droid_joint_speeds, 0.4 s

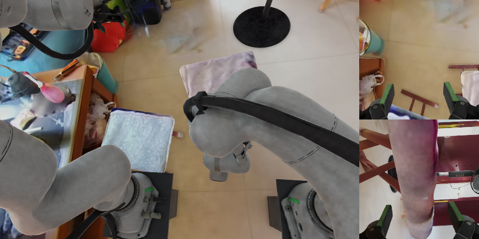R joints 54 75 7 -117 -118 79 98, 414 -37 262, 100 -9 0, 0 0 100, 91. L joints 33 12 -22 -124 14 156 -12, 640 428 601, 36 10 -93, 25 -97 0, 82. Camera 4 -5 1130, 37 20 -91, 8 -98 -18

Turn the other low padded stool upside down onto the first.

[0.00, -0.03, -0.26, -0.05, -0.38, 0.15, 0.08, 0.00, 0.01, 0.00, -0.01, 0.01, 0.01, 0.00, 0.00, 0.10]
